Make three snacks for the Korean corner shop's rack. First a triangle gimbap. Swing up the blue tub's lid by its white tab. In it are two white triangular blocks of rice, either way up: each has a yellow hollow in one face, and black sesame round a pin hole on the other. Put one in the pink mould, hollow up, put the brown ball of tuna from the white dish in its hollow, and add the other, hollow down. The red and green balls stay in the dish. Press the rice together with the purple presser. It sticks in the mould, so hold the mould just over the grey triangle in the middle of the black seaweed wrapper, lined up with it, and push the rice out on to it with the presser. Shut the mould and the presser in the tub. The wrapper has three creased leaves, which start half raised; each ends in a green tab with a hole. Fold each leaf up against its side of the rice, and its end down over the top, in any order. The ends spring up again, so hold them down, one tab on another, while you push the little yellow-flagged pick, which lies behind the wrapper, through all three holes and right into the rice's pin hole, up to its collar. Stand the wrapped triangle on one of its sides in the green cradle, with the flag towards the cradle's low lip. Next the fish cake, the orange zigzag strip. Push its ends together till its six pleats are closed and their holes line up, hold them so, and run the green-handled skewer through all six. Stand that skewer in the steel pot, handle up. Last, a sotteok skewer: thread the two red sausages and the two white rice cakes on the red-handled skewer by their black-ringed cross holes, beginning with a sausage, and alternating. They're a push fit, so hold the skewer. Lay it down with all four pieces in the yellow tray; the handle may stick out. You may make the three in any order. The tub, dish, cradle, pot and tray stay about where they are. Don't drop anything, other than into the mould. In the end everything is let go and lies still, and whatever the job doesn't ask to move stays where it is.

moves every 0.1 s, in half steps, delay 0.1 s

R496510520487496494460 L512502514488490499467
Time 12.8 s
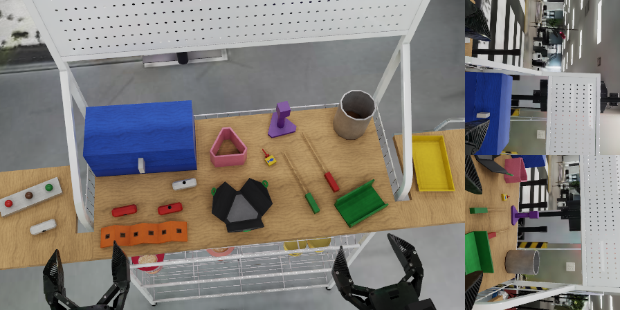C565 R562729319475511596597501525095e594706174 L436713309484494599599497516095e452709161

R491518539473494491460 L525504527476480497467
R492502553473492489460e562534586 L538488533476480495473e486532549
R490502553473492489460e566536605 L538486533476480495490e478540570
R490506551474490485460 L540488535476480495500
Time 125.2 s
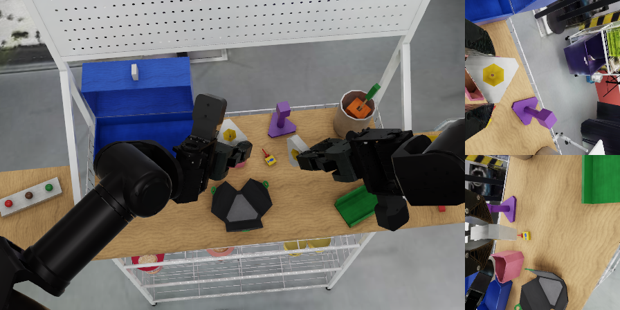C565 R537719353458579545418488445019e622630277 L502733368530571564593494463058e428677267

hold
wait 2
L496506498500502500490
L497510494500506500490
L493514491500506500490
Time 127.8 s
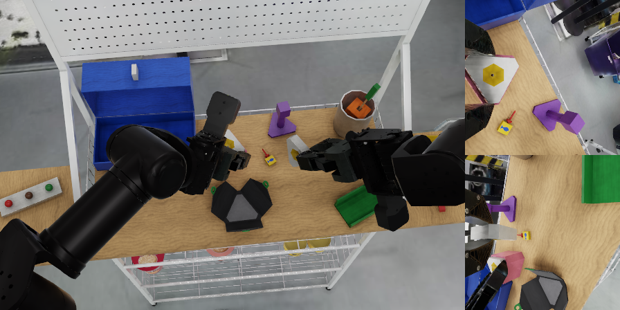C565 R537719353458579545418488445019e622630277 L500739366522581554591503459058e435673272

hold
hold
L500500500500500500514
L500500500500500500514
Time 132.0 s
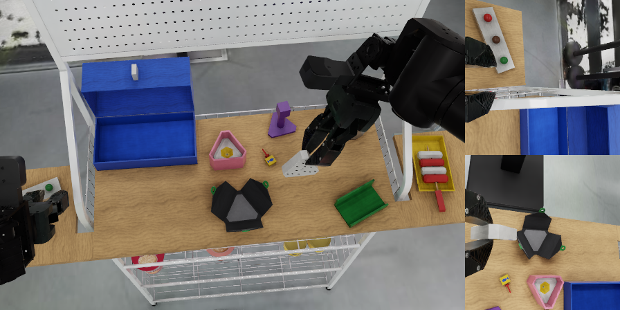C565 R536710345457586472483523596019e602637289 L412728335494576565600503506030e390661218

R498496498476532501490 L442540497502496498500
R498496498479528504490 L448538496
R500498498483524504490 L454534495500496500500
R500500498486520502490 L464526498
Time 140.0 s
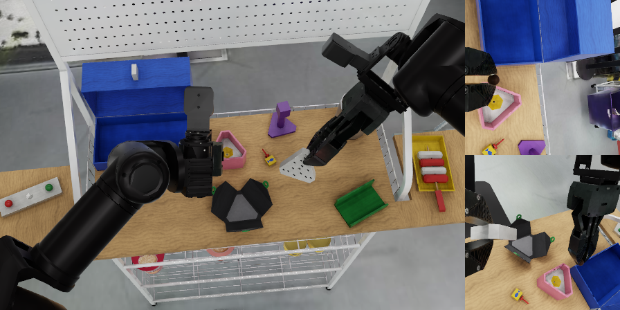C565 R535708344442575467518551584019e599640291 L488729363500582557600502497012e432678268

L533506512500504498500
L527506509
L519504508
L520504504498502500500
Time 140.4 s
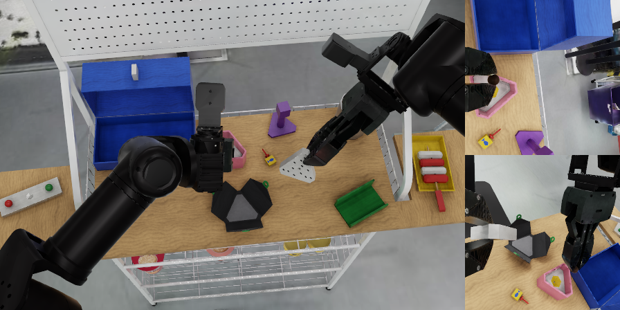C565 R535708344442575467518551584019e599640291 L494730365502582557600501495012e436678271

L515504506
L515504506
L516506504500502500500
L516504504
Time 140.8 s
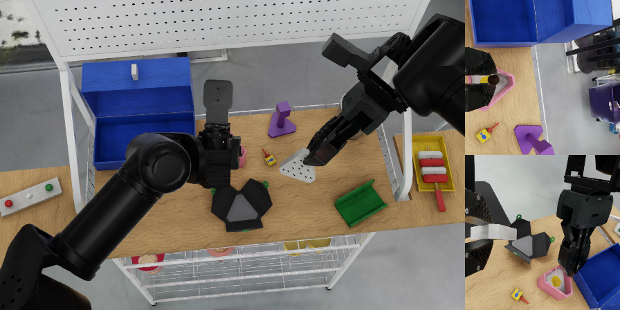C565 R535708344442575467518551584019e599640291 L497731366503583556600500494012e439677272

L510502503
L506500501
hold
hold
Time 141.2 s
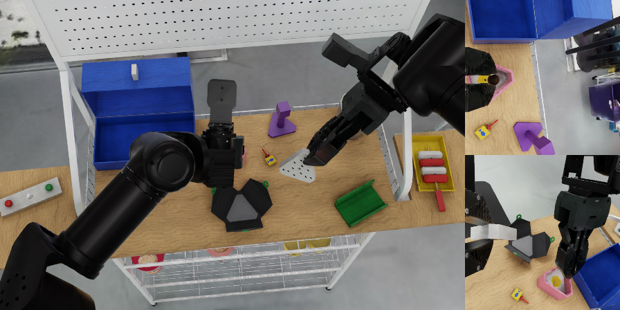C565 R535708344442575467518551584019e599640291 L498731366503583556600500494012e440677272

L502518498
L502530498500502500500
L503536494
L498524496
L498520496
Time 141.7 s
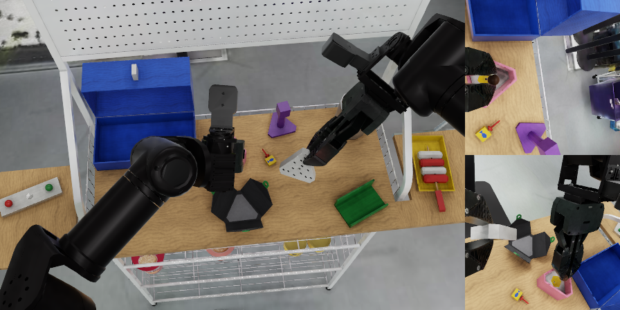C565 R535708344442575467518551584019e599640291 L499735366504582557600500493012e440678272

L498520498
L500522498
L498520498
L500520498
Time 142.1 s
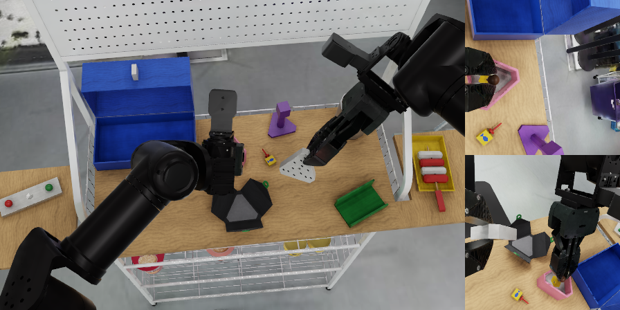C565 R535708344442575467518551584019e599640291 L498738366504582557600500493012e440680271

L502520498
L502514496
L502508496498502500507
L502504498500502500507
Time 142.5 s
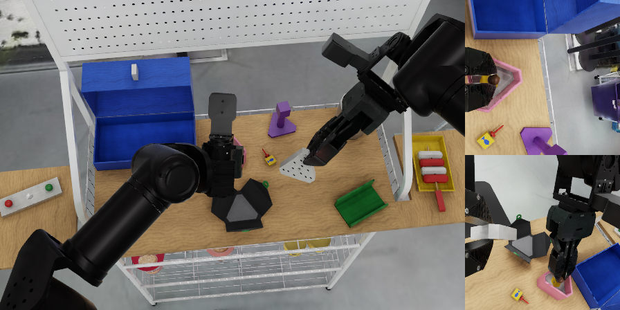C565 R535708344442575467518551584019e599640291 L498741366504582556600500493012e441680271

L502502498500500500506
hold
hold
hold
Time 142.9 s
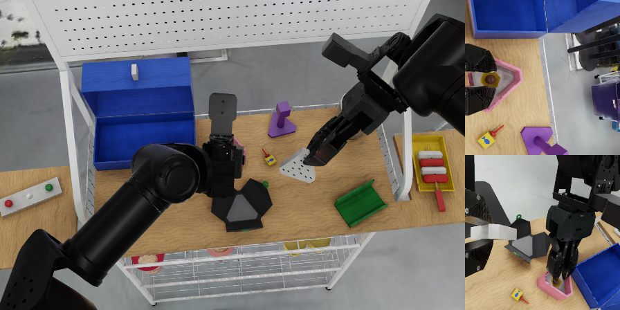C565 R535708344442575467518551584019e599640291 L498741366504583556600500493018e440680271

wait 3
R496500500 L496470500502502500500
R492498499 L492440501504506502500
R492498501 L487430509506504503500
R490498501 L473460509513514508540
R488496501498502500490 L457488505521524513540
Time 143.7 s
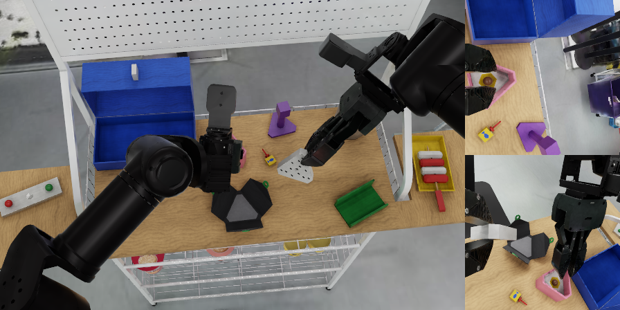C565 R534708343442575467518551584019e599640291 L497732366505581559599502488023e437677271

R486496500 L446500500522526515540
R486496500 L456500497521528513525
R486498500 L465498492521526513514
R486498500500502502490 L469496488523526511506
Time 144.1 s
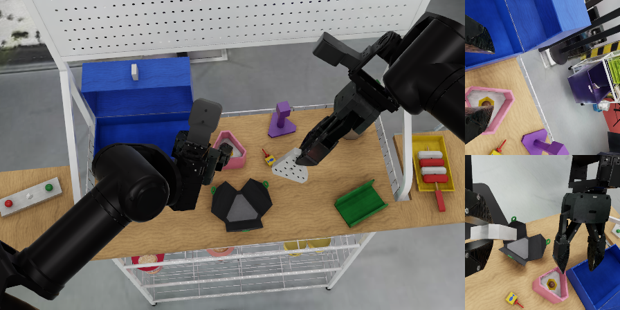C565 R531707343442574467519552583019e597640291 L487731367510571570595514472067e425676265

R486498500 L490492479525526507500
R488498501 L499488472525524507500
R486496500 L527482459528524503500
R486496502498502502490 L538476452528522499500e464522449
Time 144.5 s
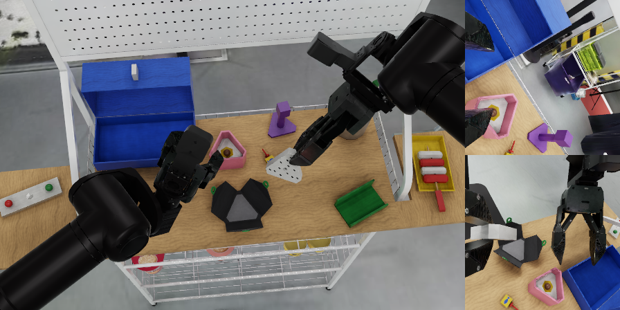C565 R528707343441574467519552583019e595640292 L486728364520557580587526459071e414677256

R486496502 L549478443527522497500
R488498501 L549474447529522495500
R488496501 L549476447529522495500
R486498500 L547480445529522497500
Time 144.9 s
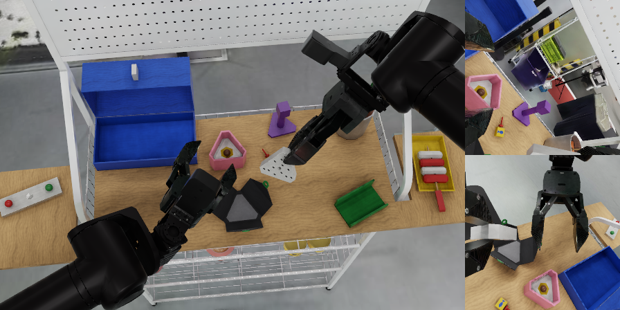C565 R526707343440573466519553582019e593640292 L495721354534537586581535453071e408681246

R486498500498502500490 L547478447529522497500
R486498500 L545478447527520497500
R488496501 L542480453525518497500
R490496501 L535484460520516498500
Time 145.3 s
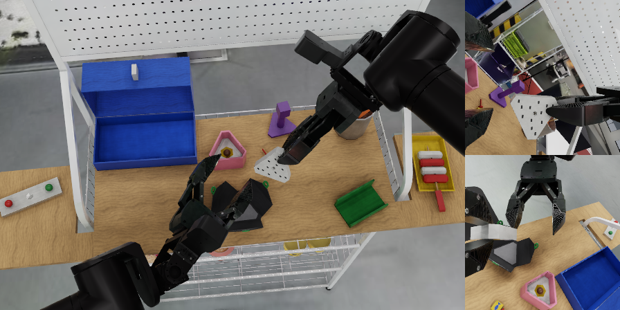C565 R523706343440573466520554582019e591640293 L505715344548518586574544450071e405683240

R492498501 L526490469516514498500
R494498501 L512496483510508499500
R496498502500500502490 L506500487508504501500
R496498502 L510494485510504501500
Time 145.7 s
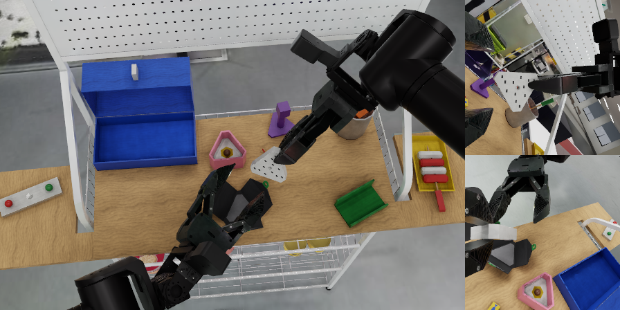C565 R522706343440573466519554582019e590640293 L510712338555508583571548448071e405684238

R496498500 L510496485508506499500
R494498499 L509496489506506499500
R496498500 L507498491506504501500
R496498500 L507498491506504501500e503510492
